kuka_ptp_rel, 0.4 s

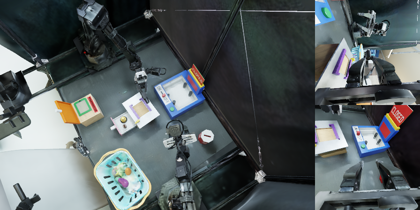R joints -27 -25 61 71 -5 -87, 170 -170 152, 44 69 -57, 90 -34 28, 37. L joints 34 10 47 50 -68 -114, 93 32 192, -21 -98 0, 0 -1 100, 18. Camera -33 -301 1193, 15 26 -95, 86 -50 0

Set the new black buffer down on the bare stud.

R: PTP_REL {A1 11.20, A2 5.40, A3 1.58, A4 -20.74, A5 -17.66, A6 23.25}
R: GRIP(37.3)
L: PTP_REL {A1 -0.10, A2 0.35, A3 0.10, A4 -0.42, A5 -0.22, A6 0.11}
L: GRIP(13.4)
